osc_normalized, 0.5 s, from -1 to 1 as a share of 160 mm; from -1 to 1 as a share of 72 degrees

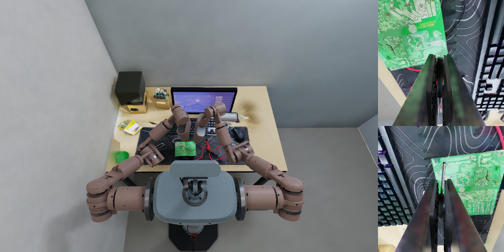R 446 -14 134, 4 22 -98, -99 14 -1, 5. L 451 23 132, -3 -21 -98, 99 -15 0, 6. Camera -154 14 1321, 50 1 -86, -1 -100 -1

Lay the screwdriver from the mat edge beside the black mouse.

[-0.007, 0.000, -0.002, 0.000, 0.000, 0.000, 1.00, 0.002, -0.002, 0.000, 0.000, 0.000, 0.003, 0.50]
